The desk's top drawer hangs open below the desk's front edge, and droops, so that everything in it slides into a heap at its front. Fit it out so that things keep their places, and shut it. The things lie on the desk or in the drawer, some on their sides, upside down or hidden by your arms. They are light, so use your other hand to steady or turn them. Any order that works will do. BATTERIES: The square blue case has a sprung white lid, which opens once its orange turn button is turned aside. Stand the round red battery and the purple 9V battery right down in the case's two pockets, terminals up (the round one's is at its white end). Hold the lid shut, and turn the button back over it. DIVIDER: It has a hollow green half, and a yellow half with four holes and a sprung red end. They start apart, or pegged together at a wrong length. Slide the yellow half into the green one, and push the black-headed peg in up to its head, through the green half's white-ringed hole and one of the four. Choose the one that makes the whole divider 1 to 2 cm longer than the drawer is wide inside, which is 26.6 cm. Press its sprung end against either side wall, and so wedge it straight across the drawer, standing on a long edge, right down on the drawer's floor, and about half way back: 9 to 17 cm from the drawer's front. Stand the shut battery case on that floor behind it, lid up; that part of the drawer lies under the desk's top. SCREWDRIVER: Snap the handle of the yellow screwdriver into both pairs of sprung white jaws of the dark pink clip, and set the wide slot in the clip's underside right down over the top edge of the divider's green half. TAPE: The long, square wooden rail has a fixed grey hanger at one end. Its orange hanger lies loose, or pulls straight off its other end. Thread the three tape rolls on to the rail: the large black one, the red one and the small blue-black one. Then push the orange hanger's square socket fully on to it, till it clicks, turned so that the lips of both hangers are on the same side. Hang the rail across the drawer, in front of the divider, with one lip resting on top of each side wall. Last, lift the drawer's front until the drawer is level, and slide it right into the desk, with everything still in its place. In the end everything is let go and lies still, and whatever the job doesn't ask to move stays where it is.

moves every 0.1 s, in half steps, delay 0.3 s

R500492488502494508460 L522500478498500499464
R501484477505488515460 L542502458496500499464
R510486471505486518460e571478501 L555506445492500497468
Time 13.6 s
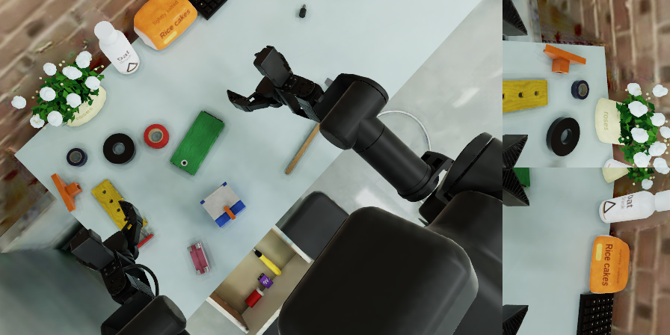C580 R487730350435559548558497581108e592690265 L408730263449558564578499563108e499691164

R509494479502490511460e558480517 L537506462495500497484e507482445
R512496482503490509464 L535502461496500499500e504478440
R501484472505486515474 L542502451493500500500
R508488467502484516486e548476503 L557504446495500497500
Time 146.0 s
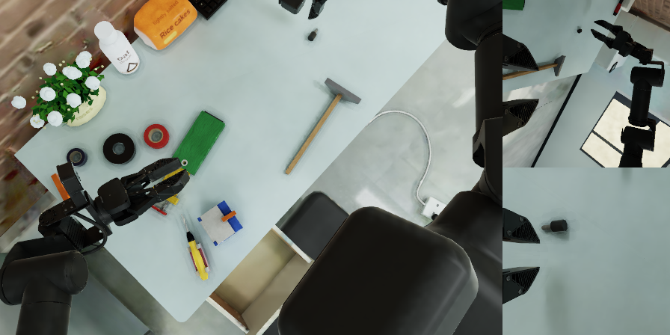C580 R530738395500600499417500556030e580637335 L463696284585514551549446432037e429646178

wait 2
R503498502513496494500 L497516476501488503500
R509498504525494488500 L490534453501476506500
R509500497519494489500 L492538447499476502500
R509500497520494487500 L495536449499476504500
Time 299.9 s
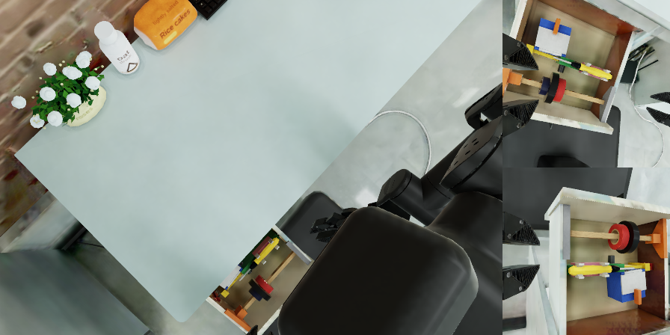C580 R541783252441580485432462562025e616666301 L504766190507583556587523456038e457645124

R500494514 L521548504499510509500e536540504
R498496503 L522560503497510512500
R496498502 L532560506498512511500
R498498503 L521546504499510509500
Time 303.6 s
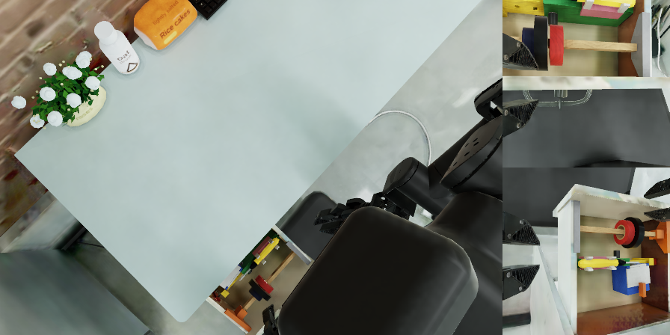C580 R543780258441580485432462562025e618661305 L514809195496586550568539438038e482679139

L494502501500500500472
L498502499500500500486
L498502499499500502486
L498502499499500502486
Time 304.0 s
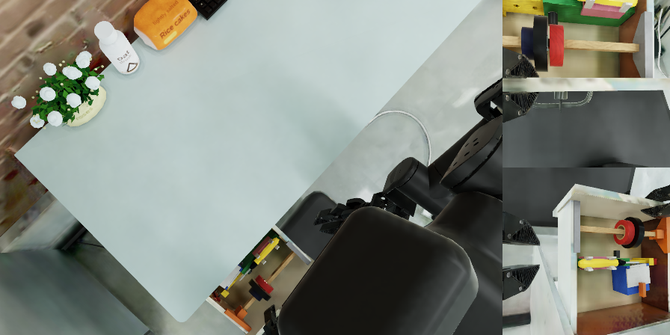C580 R543780258441580485432462562025e618661305 L513810195496586551568540438015e482679140

hold
hold
hold
hold
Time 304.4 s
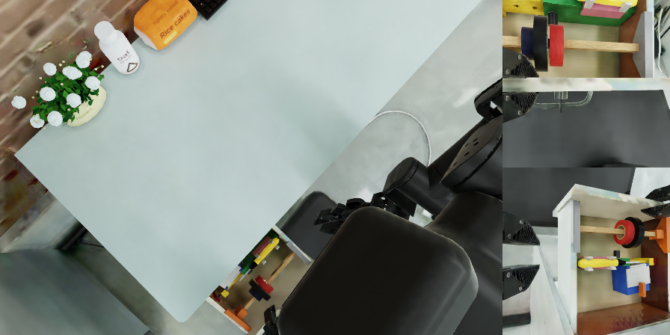C580 R543780258441580485432462562025e618661305 L513810195496586551568540438015e482679140

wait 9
L494480501493500493490
L493456503485500486490
L490442508483500482490
L489442509483500482490
L491444511484500480490
L490444512483500482490
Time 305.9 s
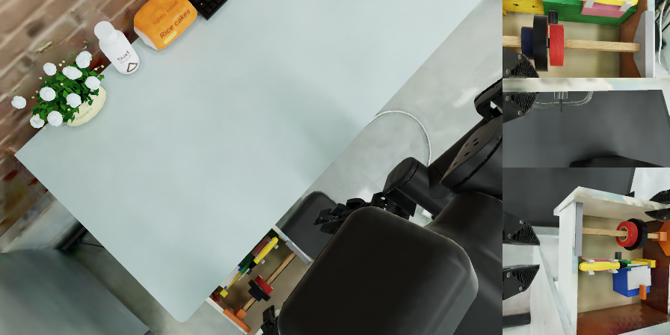C580 R543780258441579485432462562025e618661305 L513805196501589545570531436016e477676138

L487444513483500482490
L488444514483500482490
L485450516487500484490
L483456518488500485490
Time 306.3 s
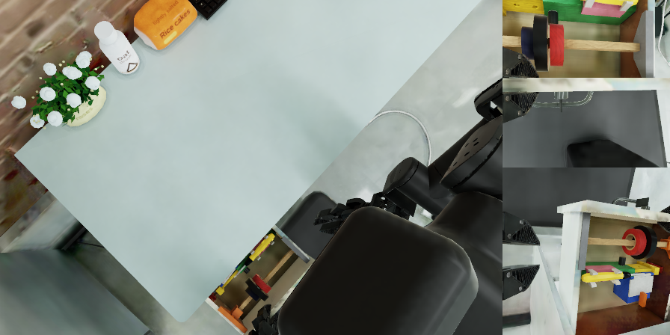C580 R543780258441579485432462562025e618661305 L510794198513593533573514433016e467669135

L476474525494500491490
L466488533501500498490
L458494542
L450494551505498503490
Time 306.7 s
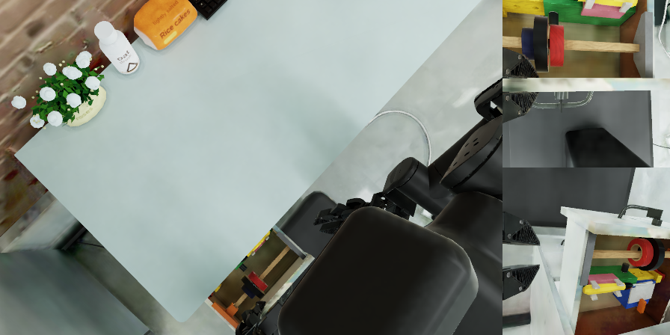C580 R543780258441579485432462562025e618661305 L506785201523594525573500432015e460665136

L466494537504498505490
L472494532
L470496531
L464496536505500503490
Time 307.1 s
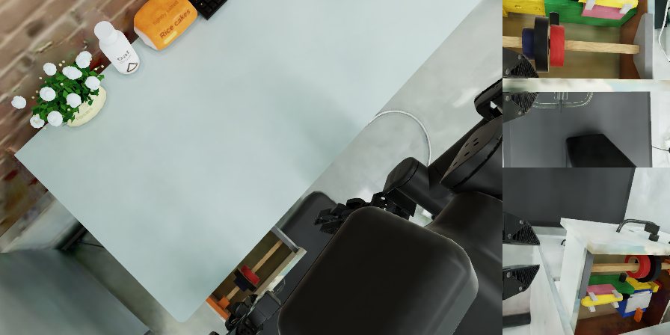C580 R543780258441579485432462562025e618661305 L500785206523594524574500432015e458665138

L471496529505500503490
L476494525
L476494525
L474494528505498503490e502504501
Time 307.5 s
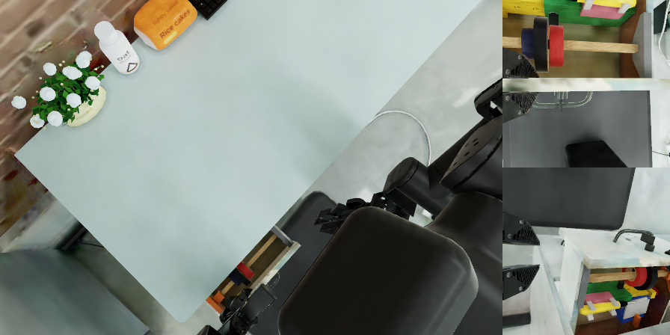C580 R543780258441579485432462562025e618661305 L497785210523594525573500432015e457666139

L474496528505498503490e504504501
L475496527504500505490
L475496524504500505490
L476494525505500503490
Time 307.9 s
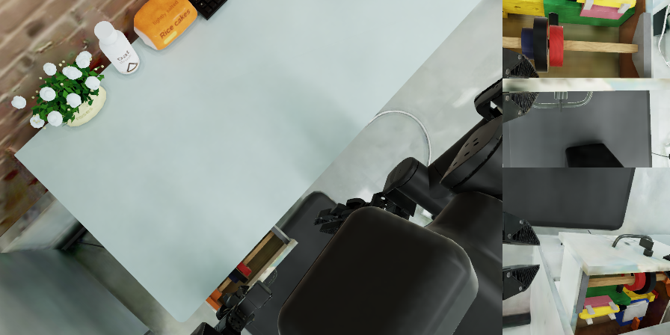C580 R543780258441579485432462562025e618661305 L495784212523594525573500432015e457666140

L478494522505498503490
L480494520505498503490
L483494518504500505490
L483494518504500505490
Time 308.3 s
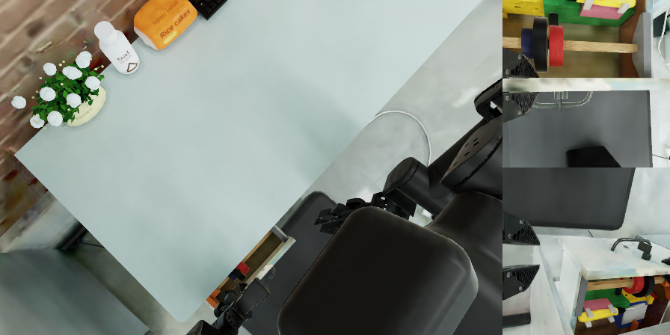C580 R543780258441579485432462562025e618661305 L493785213522594525573501432015e457666140

L485494516
L485494516
L485494516
L485494516
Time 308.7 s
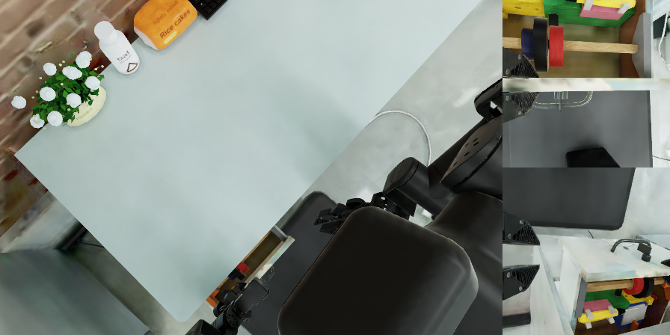C580 R543780258441579485432462562025e618661305 L493785213522594525573501432015e457666140

L485494516
L487496516
L491496513
L495498508
L498498506
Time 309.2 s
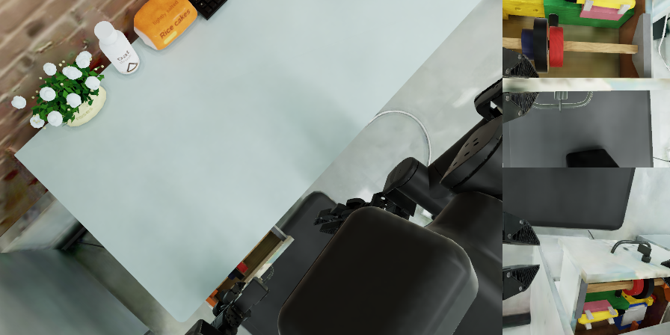C580 R543780258441579485432462562025e618661305 L492784214521594526573502432016e457666140

L499498504
L499498504
L499498504
L499498504
L499498504
L499498504
L499498504
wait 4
L502498501507500504515
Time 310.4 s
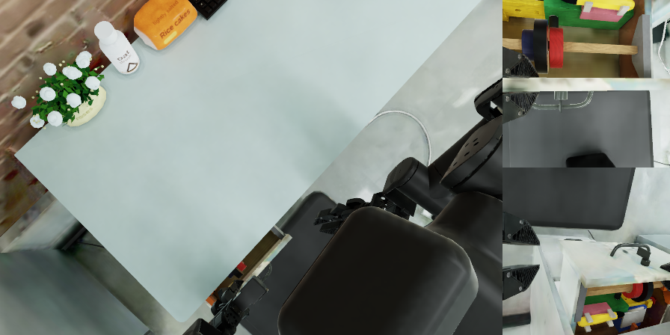C580 R543780258441579485432462562025e618661305 L491784215520594526574503432016e457666140

L502498501514500512515
L507500493515500514512
L515508474508500513500
L517510470
L517512470
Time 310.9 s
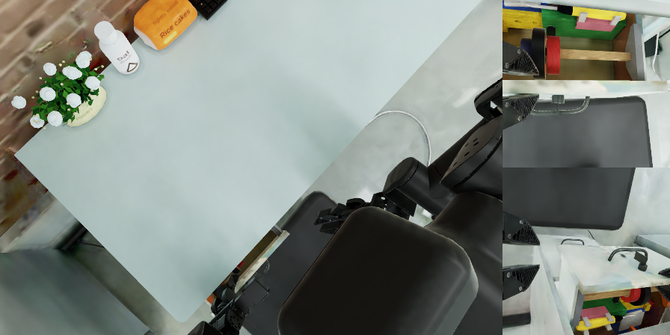C580 R543780258441579485432462562025e618661305 L489782219513593535573515433028e458666139

L513512473492500497500
L513512473492500497500
L515512474493500496500
L515512474493500496500
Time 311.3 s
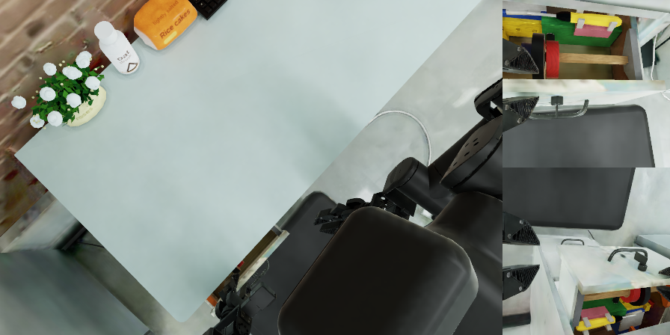C580 R543780258441579485432462562025e618661305 L489782219508591540572522434030e459666137

L513512473493500496500
L513514470492500497500
L513514470492500497500
L514514471492502497500
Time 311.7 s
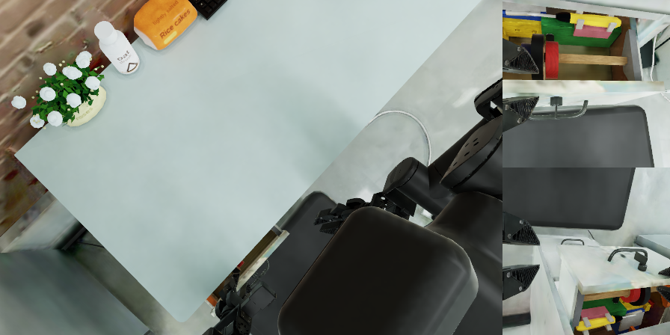C580 R543780258441579485432462562025e618661305 L489782219508591540572522435030e459666137

L514512471493502496500
L514512471493500496500
L511514472492500497500
L511514472494500498500
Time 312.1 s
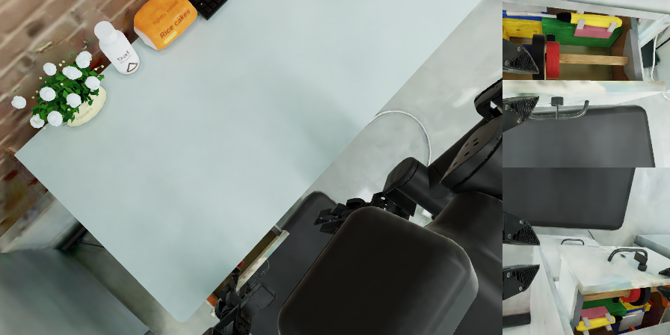C580 R543780258441579485432462562025e618661305 L489782219508591540572522434030e459666137

L513514473494500498500
L514514471492500497500
L514514471492500497500
L514514471493500496500
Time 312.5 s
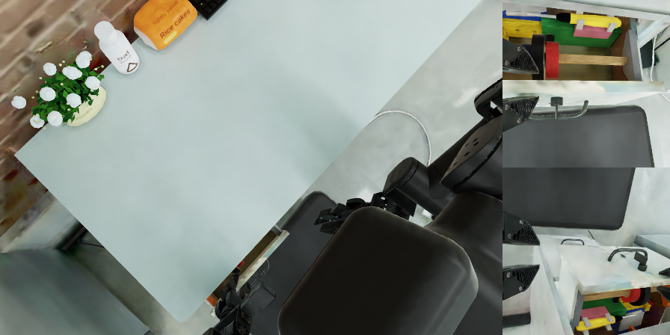C580 R543780258441579485432462562025e618661305 L489782219508591541572523435030e459666137

L514514471493500496500
L514514471492500497500
L513514470492500497500
L513512473492502497500
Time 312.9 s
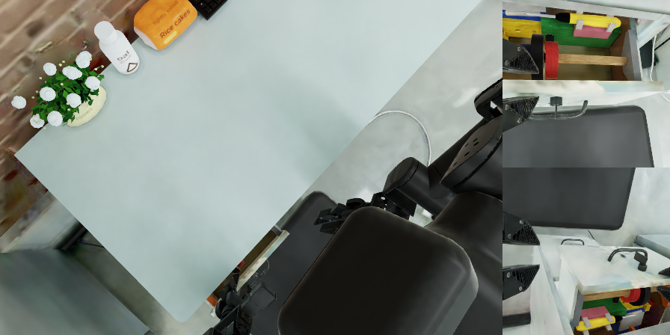C580 R543780258441579485432462562025e618661305 L489782219508591541572523435030e459666137

L515512474493502496500
L513512473493500496500
L511512472492500497500
L510514471492500497500
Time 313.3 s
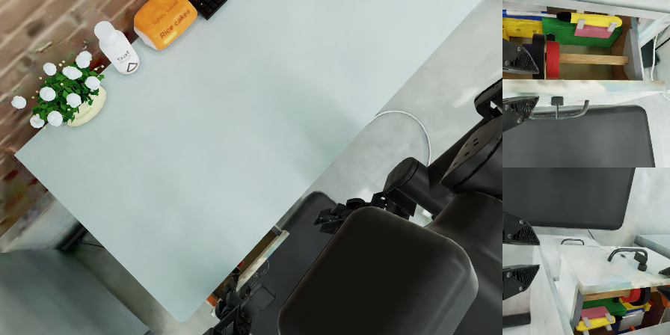C580 R543780258441579485432462562025e618661305 L489782219508591540572522434030e459666137

L513514473492500497500
L513512473492500497500
L513512473492500497500
L513512473495500497500
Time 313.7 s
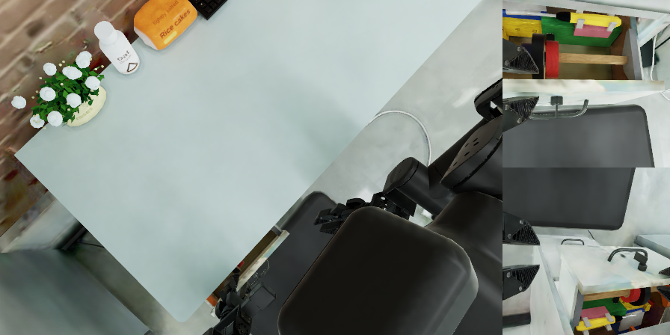C580 R543780258441579485432462562025e618661305 L489782219508591540572522435030e459666137

L513514473495502497500
L513514470492500497500
L513514470492500497500
L514512471492500497500
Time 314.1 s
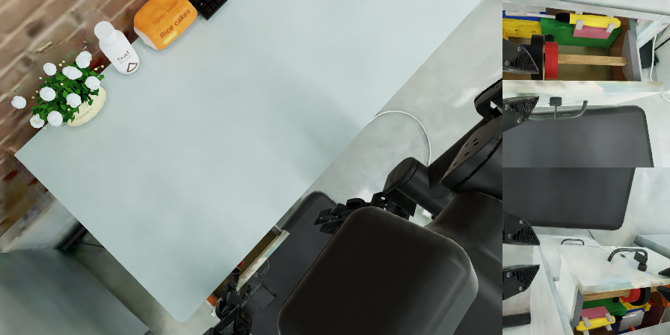C580 R543780258441579485432462562025e618661305 L489782220508591541572523435030e459666137

L516514472493500496500
L517484470497502501500
L518456469501502506500
L533458457508500513470
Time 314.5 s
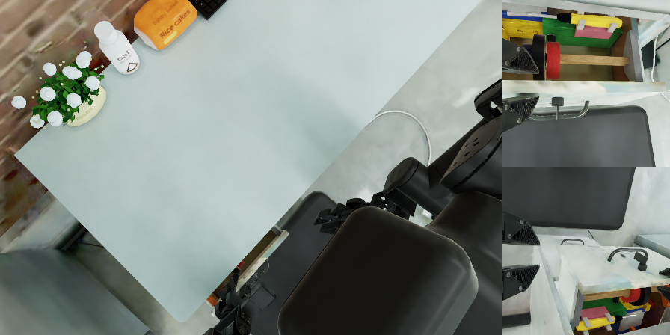C580 R543780258441579485432462562025e618661305 L489782219508591540572523435030e459665137

L548472445512500518470
L568504425511502519479
L569522424515502522500
L559546431515502522500
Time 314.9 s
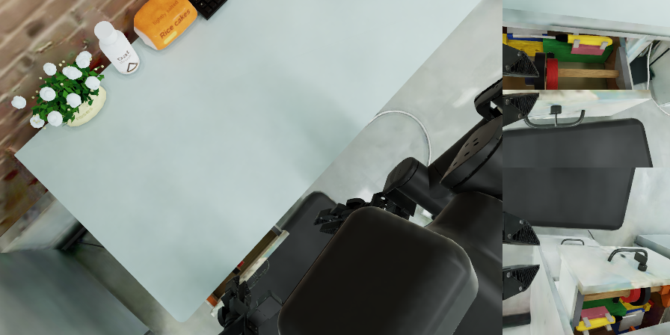C580 R543780258441579485432462562025e618661305 L489772219498587549569536438012e460662133

L549558444515502522500
L532566459515502524500
L525572466515504524500
L514564476511504519500
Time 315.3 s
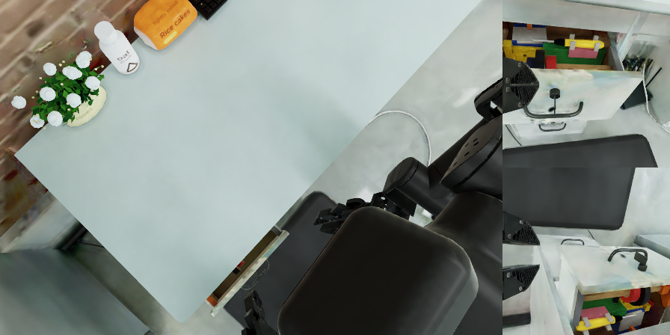C580 R543780258441579485432462562025e618661305 L497774212482575564560559447000e469665130

L505554482505502515500
L494536491500500507500
L487522498
L478516505493502500500
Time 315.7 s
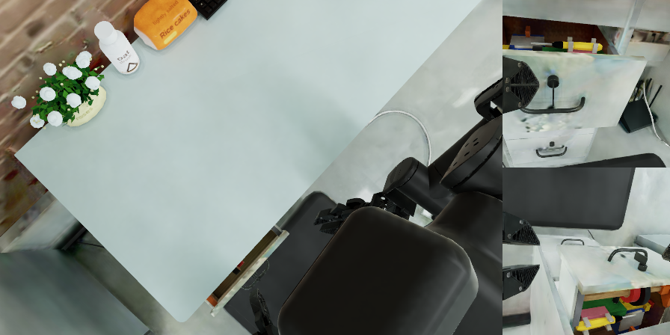C580 R543780258441579485432462562025e618661305 L499783212471561574548576456000e480674134

L476516508493502500500
L470512513
L464512519
L455510525
